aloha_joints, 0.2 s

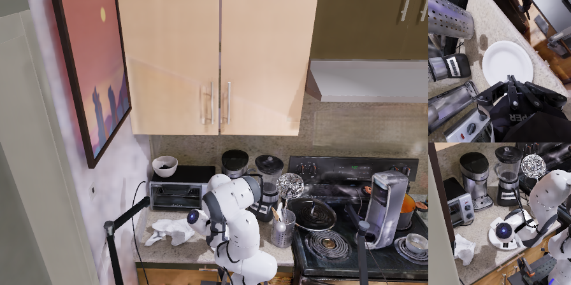R joints -17 -13 48 -166 -63 155 39, 344 113 76, 42 -37 -83, -63 54 -56, 0. Camera -934 46 1397, 87 7 -49, 8 -100 0
[-0.293, -0.233, 0.836, -2.897, -1.103, 2.698, 0.681, 0.00]

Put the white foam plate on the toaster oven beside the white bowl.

[-0.413, 0.039, 0.897, -2.801, -1.402, 2.583, 0.932, 0.00]
